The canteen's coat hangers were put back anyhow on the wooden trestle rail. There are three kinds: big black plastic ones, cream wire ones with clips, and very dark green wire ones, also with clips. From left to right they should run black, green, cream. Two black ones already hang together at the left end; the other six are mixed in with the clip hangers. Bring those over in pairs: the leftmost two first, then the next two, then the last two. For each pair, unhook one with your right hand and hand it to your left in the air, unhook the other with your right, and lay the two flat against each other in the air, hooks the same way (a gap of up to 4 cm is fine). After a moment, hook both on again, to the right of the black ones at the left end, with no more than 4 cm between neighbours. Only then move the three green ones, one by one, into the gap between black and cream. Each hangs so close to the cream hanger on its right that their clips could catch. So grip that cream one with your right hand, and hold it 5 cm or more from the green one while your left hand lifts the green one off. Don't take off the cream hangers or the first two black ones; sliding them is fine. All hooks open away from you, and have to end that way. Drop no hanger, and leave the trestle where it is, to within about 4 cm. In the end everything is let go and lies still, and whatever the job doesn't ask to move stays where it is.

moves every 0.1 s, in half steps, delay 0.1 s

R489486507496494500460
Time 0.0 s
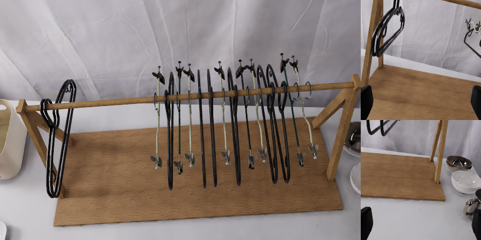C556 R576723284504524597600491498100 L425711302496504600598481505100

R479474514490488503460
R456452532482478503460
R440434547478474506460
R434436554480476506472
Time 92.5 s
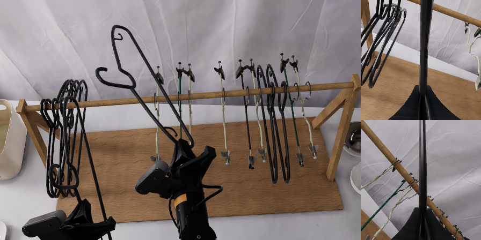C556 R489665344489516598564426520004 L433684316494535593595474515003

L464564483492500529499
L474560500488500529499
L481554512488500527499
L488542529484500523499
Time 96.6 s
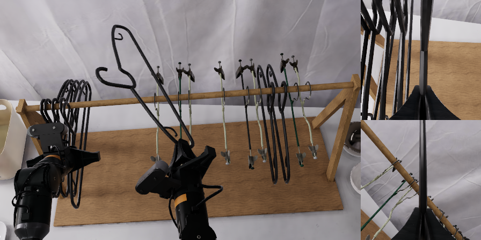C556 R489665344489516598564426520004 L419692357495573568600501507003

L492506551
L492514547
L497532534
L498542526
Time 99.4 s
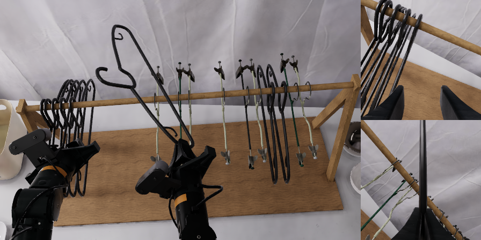C556 R489665344489516598564426520004 L427669347492555583591470529036

L540420499537482465500
L546422496539486465500
L554430494539492467500
L559440491538496471500
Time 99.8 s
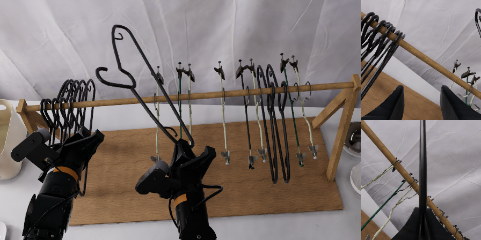C556 R489665344489516598564426520004 L435658347493540591581448529036

L567462488532502475500
L569476486531506481500
L549486488521506488500
L541492489517508493500
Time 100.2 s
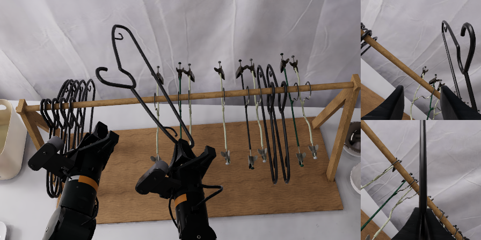C556 R489665344489516598564426520004 L448653345500523597573433516036

L537498489514508497500
L537502487514510497500
L531502489512508499500
L517498493508504499500
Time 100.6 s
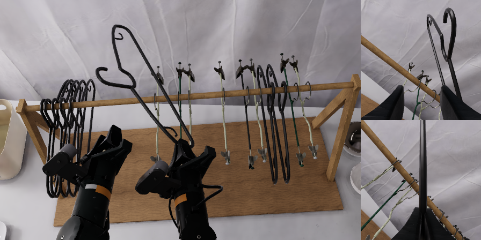C556 R489665344489516598564426520004 L453654344505518598573432509036

L513496493506504500500
L511498493506504500500
L513500491506504500500
L513500493506504500500
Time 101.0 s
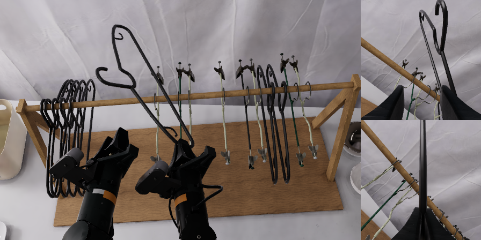C556 R489665344489516598564426520004 L456655343508515599573432504036

L511500493506504500500
L511500493504504500500
L507498493
L502494496
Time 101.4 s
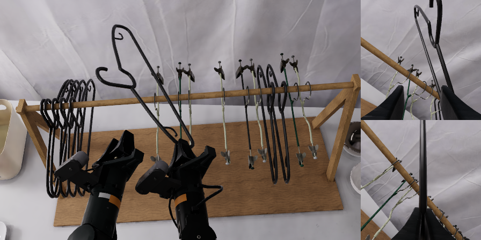C556 R489665344489516598564426520004 L459656342511513599573431501036

L498494498
L494494499
L494494499
L494494499
L496496498
L496496498
L496498500
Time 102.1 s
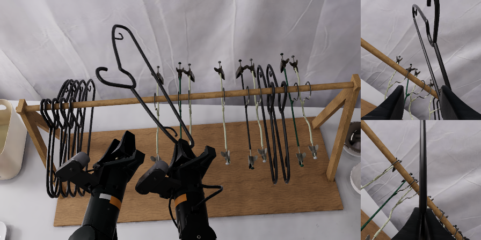C556 R489665344489516598564426520004 L459655342511512599573431500036

hold
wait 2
L497490510496494496500
L494482521491490493500
L497478532481490490500
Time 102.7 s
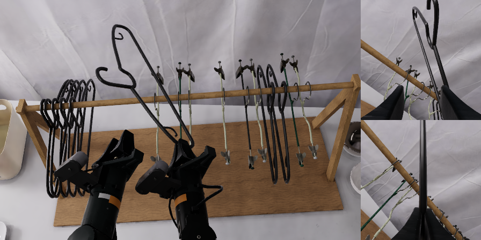C556 R489665344489516598564426520004 L459654342510512599572430501036

L505482540473492488500
L517492541469496491500
L527498540467502491500
L542506543467510493500
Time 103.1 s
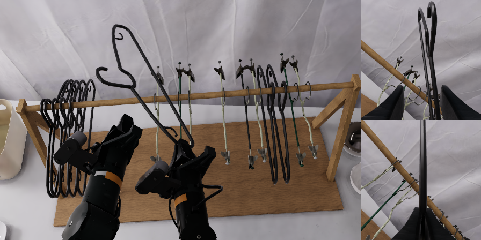C556 R489665344489516598564426520004 L460649347507523597567426513036

L550510546469516493500
L539512533478514496500
L527518536488510497500
L517520539494504499500
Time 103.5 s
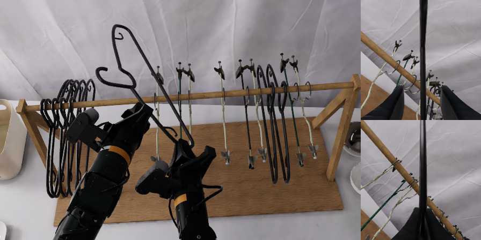C556 R489665344489516598564426520004 L466649353514537592565426520036

L514518543
L515512541
L513506533500504498500
L510502527
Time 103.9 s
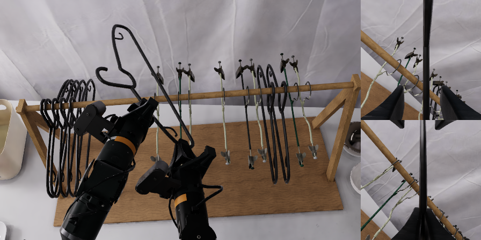C556 R489665344489516598564426520004 L468653359514540591565427522036

L508502523
L508504523
L508504525
L508502525
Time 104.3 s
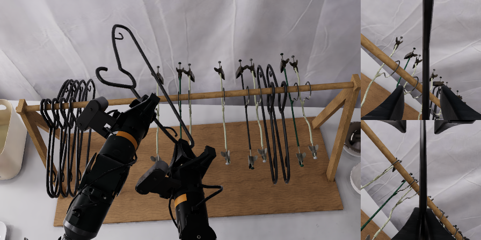C556 R489665344489516598564426520004 L469654362514540590565427522036

L508502521
L507500515504504500481
L507496511504504500481
L505496510504502500490
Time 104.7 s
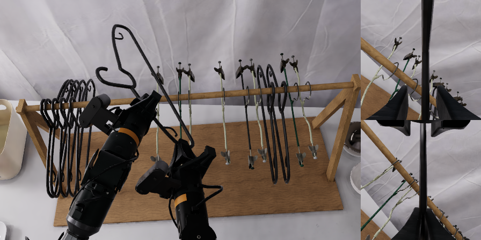C556 R489665344489516598564426520004 L469655364515540590565427522023

L505500508
L505500508
L505500508
L503502508500502498483
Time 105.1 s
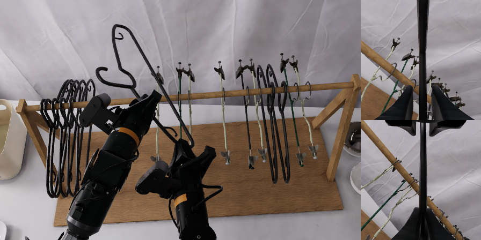C556 R489665344489516598564426520004 L469654364515539591565427521018

L500502506500500498483
L500500502500500500494
hold
hold
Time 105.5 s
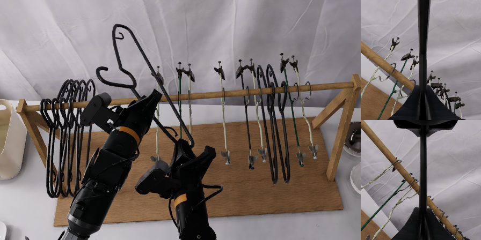C556 R489665344489516598564426520004 L470655365516539591565426521004

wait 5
R500500500498500500523
R500500500498500500523
R500500500500500500516
R500504500
R500506500 L498496498
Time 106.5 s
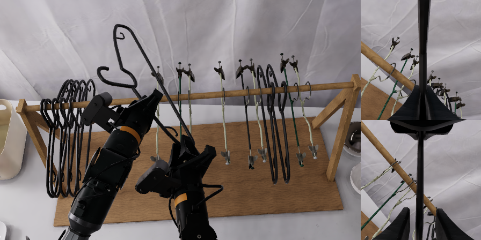C556 R489664344488516598564426520025 L470655365516539591565427521004

R500506500 L498496498
R500506500
R502500476
R506494453
R523494434498502504500
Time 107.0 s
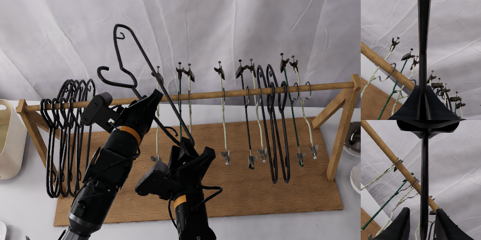C556 R488665342487517598564426521025 L470655365516539591565427521003

R544492426497506510500
R542494448497506510500
R554510473495510516500 L493504485500500504498
R565528491492512523500 L485508469499498510498
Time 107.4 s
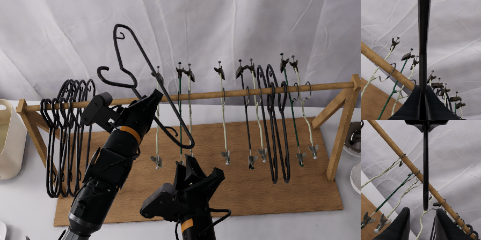C556 R492665331487519597567429523025 L470655365516539591565427521003

R570536496490512525500 L481514461497498512498
R575538504490514527500 L476524448495498516498
R573540506491512531500 L472536434494498521498
R571540506491512531500 L470540430494496523498
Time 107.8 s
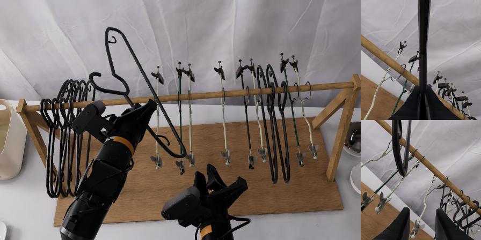C556 R503672330491524597577440522025 L465655358512539591570432520003

R567540506490512529500 L466542429494496523498
R565540505490514529500 L462544429494496523498
R567542504490514529500 L460546427494496525498
R550528504494510521500 L471538446496498518498
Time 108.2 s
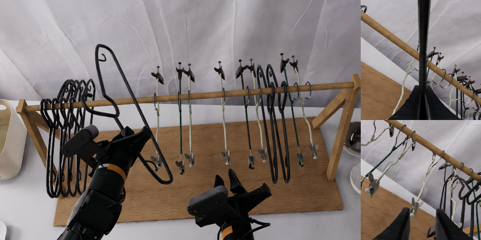C556 R513680330494529596586454520025 L460660347506541591578442522003

R550530504494510521500 L469538446496498518498
R552534504492512523500 L467544441496498520498
R563542505490514527500 L460550431496498522498
R548530504494512521500 L470540450497496516498
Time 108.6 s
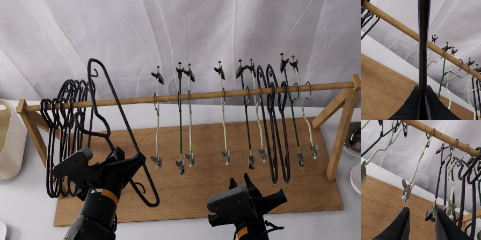C556 R522686331496533594592465516025 L454664337501542591585451521003

R552534502494512523500 L468540452497496516498
R558542501492514527500 L465546447498498520498
R564546503492516527500 L459552441496498522498
R568546502492518527500 L457554443496498522498
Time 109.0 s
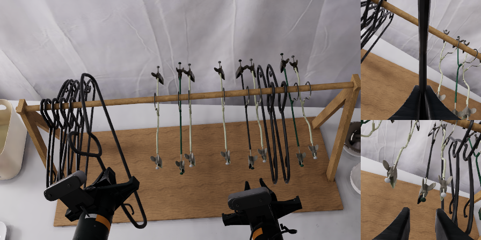C556 R532695331499538593598481509025 L448670327497541591590461521003

R570546500492518527500 L455556446498498522498
R558538499494516523500 L462548457498500520498
R550532500496514520500 L461554461498500520498
R546530498496512518500 L461560461496500522498
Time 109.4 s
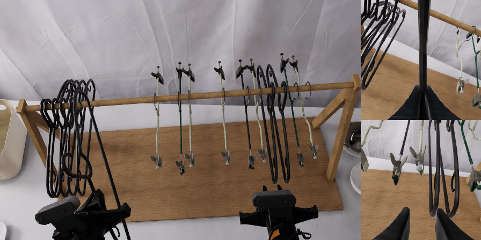C556 R540702331502542591600493501025 L443676319494540591593470519003

R534518499497508512500 L461572465494500527498
R520506500500504506500 L460578473494500529498
R510498501 L467576489492500529498
R506496501 L474574502492500529498
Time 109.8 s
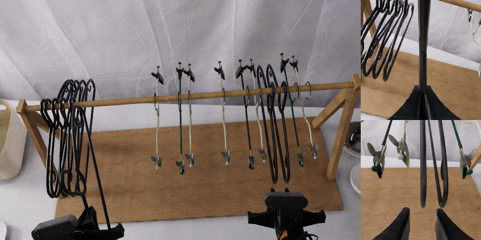C556 R545705330502544590600500497025 L437686314491541591597482517003

R506496501 L483564517488500527498
R508496501 L486554527486500525498
R506496501 L489544535484502519498
R504498500 L493542539481502516498
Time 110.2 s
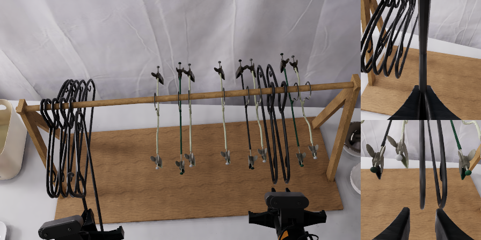C556 R545705330503543590600500497025 L434693317486543589598495518003

L494534547479504510498
L496524552478504506498
L495514559480504502498
L497510560480506500498
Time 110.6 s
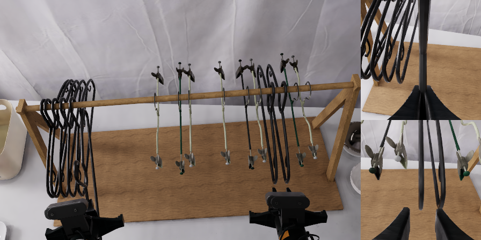C556 R545705330503543590600500497025 L432697326484551585599504516003

L495504563478506498498
L495500563478506498498
L493498563476508496498
L493498557477508494498
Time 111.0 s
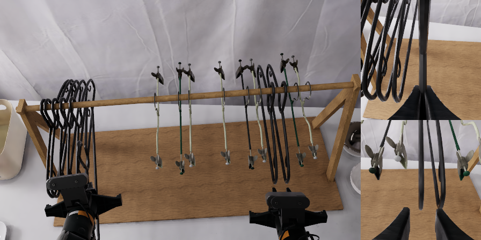C556 R545705330503543590600500497025 L430696337486560579599506513003

L497502540481506494498
L499506530483506493498
L496508524483504491498
L494508525483504493498
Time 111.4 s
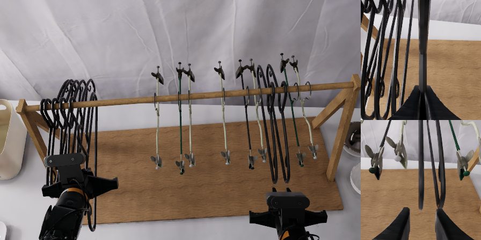C556 R545705330503543590600500497025 L429694343490565576599505509003

L498508520485504493498
L499510514487504493498
L499510512489504493498
L501510512489504493498
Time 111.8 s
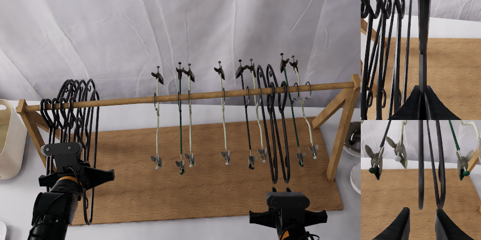C556 R545705330503543590600500497025 L428692347493569572600504505003

L501510514489504493498
L499510514489504493498
L501512510491502493498
L502512504491500493498
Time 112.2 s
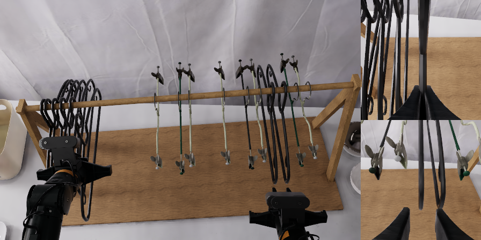C556 R545705330503543590600500497025 L427692349496571571600503503003

L504512502494500495498
L504512500494500495498
L506514500496500494498
L506514500496498494498
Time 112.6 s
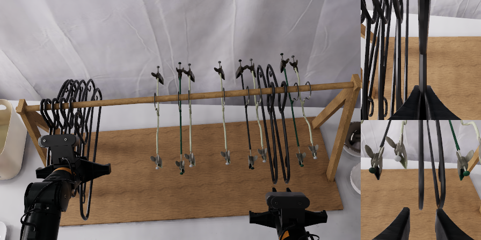C556 R545705330503543590600500497025 L427692349497571570600502503003

L504512500496498496498
L504510500
L502506498
L502502500
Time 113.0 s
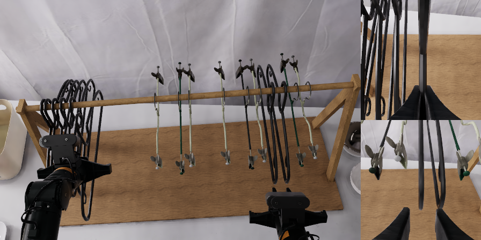C556 R545705330503543590600500497025 L427693349497573569600501503003

L502500500
hold
L499496516
L493490533502498502498
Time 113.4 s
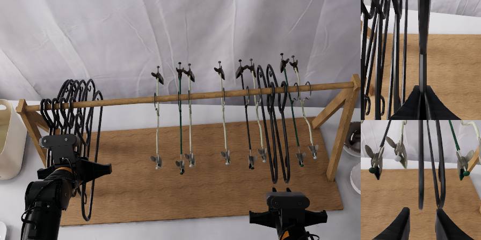C556 R545705330503543590600500497025 L427693349497573569600500503003

L490488547
L488486553
L487488557
L483490558
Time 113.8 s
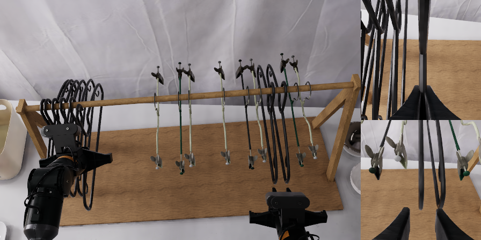C556 R545705330503543590600500497025 L426693357497573569600500504003

L484500553
L486508551
L489524539
L490534529
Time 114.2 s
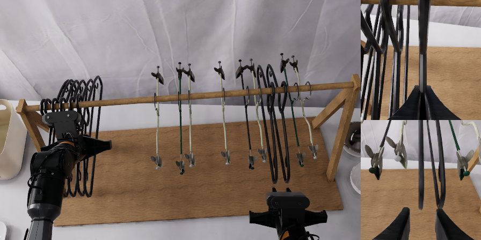C556 R545705330503543590600500497025 L425694365497573568600500505003

R500508518 L492536519
R499516536 L493540511
R499528558 L495526506
R498534572 L494510504
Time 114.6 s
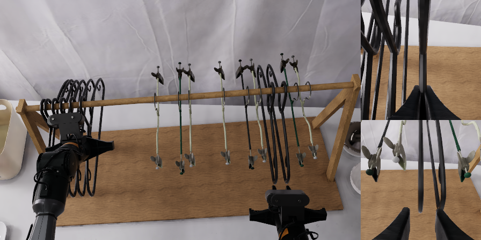C556 R546706333503543590600500497025 L425701368497573568600500505003

R499530566 L494502502502500502514
R501522556 L494502502500500502514
R501512534500500500491 L495490488500500502511
R500506520500502500491 L496480474
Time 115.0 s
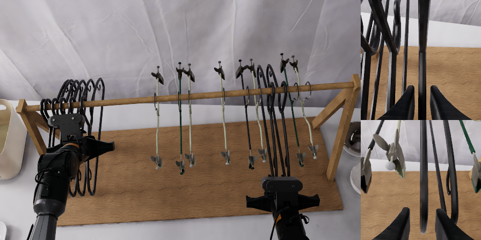C556 R545711343502544590600500498022 L425701368497573569600500505016

R501502510500502500478 L496466454
R501500508500502500482 L497458440
R501502508500502500495 L496468452
R502490506 L496474456
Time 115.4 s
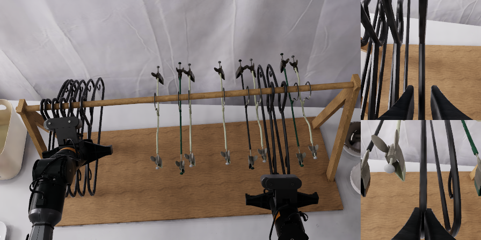C556 R545712343502544590600500498003 L425696362497572569600500505016

R502480506 L497480458
R504482502 L495486464
R504476500 L496490476
R504470498 L495496486
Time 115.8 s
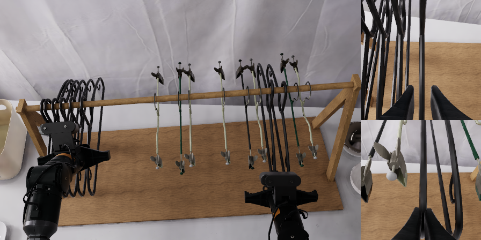C556 R544710344502544590600500498003 L425693357497572569600500505016

R506464498 L495500490
R506470498 L495500492
R506474498 L495500492
R508474497 L495498492
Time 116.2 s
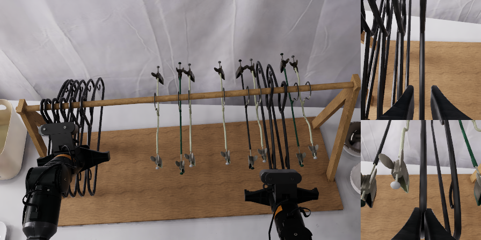C556 R544707344501545590600500498004 L425693357497572569600500505016

R508470495 L496498494
R508468495 L498498496
R508472495
R506478496
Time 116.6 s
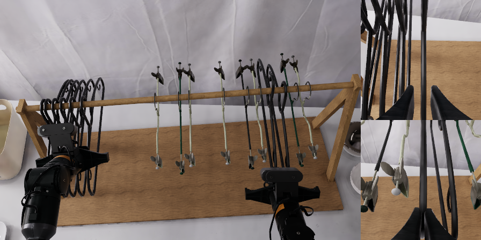C556 R544704344502544590600500498004 L425693356496572569600501505016

R506484496
R506486496
R504488498
R504488498
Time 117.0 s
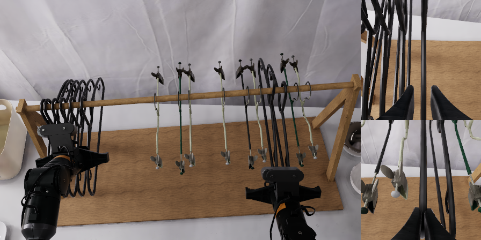C556 R545703344502544590600500498004 L425693356496572569600501505016

R504488498
R504490498
R502494498
hold
hold
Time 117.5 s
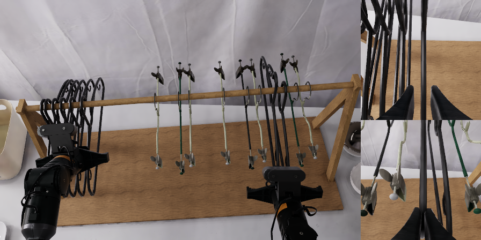C556 R545702343503544590600500497004 L425693356496573569600501505016

hold
hold
R498502480 L512492497506496498520
R499504458 L521484492511490493520
R499508438 L537470489519484484511
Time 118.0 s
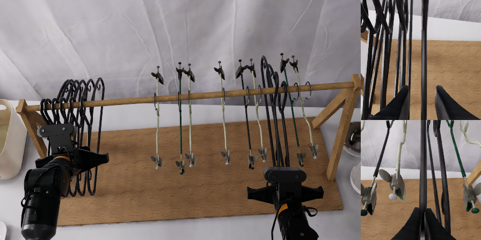C556 R545701341503543590600500497004 L425692355496572569600500507035

R498510428 L551458488526480480500
R499512420 L557450487530480475500
R503512415496500498497 L559446485532480471500
R505512439 L541460491524486480500
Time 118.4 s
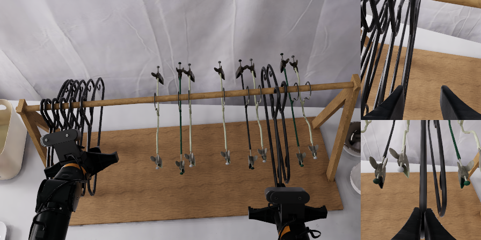C556 R545702330502543590600500498004 L432687352495564577598489515036

R507506439496498498497 L537464491522490480500
R508502429498496496497 L539464491522492480500
R510500429498496496497 L537466491522492478500
R516494426498494496497 L539462489524492476500
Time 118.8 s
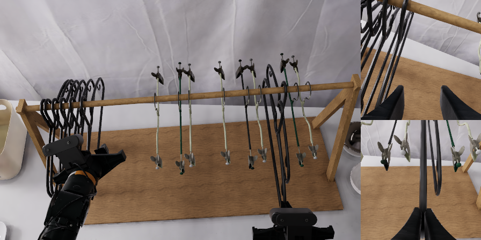C556 R545700319501543590600501499004 L438681350496555583595476520036

R520488424498492496497 L539460487526494476500
R518490432498492496497 L537462489524496478500
R523486434498490496497 L537458489526498478500
R528484431500488494497 L539456487526500476500
